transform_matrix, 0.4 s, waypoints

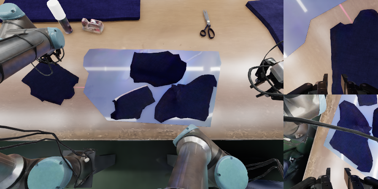R 263 -394 335, 0 0 -100, 96 28 0, 30. L 556 482 86, 0 0 -100, -81 58 0, 30. Camera 77 -2 756, 38 0 -93, -1 -100 0
right matrix: -0.282 0.959 -0.002 0.263 0.959 0.282 0.001 -0.394 0.002 -0.002 -1.000 0.335; gripper: 0.030
left matrix: -0.580 -0.815 0.001 0.556 -0.815 0.580 -0.003 0.482 0.002 -0.003 -1.000 0.086; gripper: 0.030

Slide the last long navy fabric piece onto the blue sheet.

left matrix: -0.559 -0.829 0.002 0.571 -0.829 0.559 -0.003 0.508 0.001 -0.003 -1.000 0.056
